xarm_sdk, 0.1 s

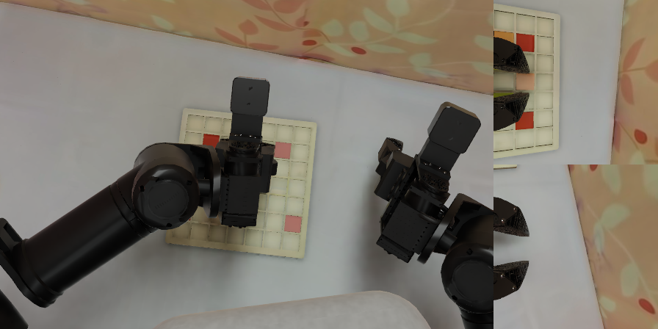R 401 -191 67, 52 -16 -84, -31 -95 -1, 33. L 385 56 23, 42 1 -91, 2 -100 0, 26. Camera 169 27 1013, 18 3 -98, 14 -99 0
right.set_servo_cartesian([400.8, -190.8, 67.0, -179.6, -33.0, -18.1])
right.set_gripper_position(306)
left.set_servo_cartesian([384.9, 55.6, 22.6, -180.0, -24.8, 1.1])
left.set_gripper_position(238)

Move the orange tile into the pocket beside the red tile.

right.set_servo_cartesian([400.7, -190.8, 67.0, -179.6, -33.0, -18.2])
right.set_gripper_position(310)
left.set_servo_cartesian([385.2, 57.4, 20.9, -179.8, -24.8, 1.0])
left.set_gripper_position(237)
